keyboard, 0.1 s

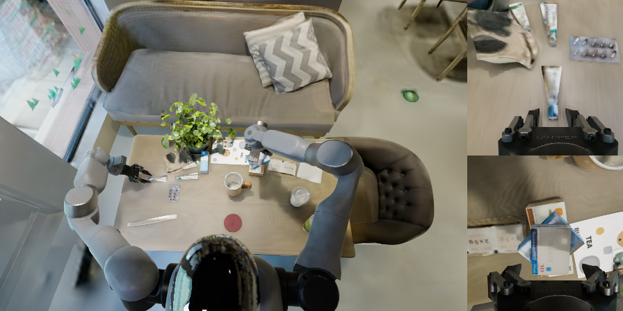R 105 1154 582, 9 96 26, -96 1 30, 89. L -467 1279 495, 53 85 2, 5 -1 -100, 40. Camera 1296, -2 90 44, 100 2 0

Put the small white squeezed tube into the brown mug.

L> f3 x1
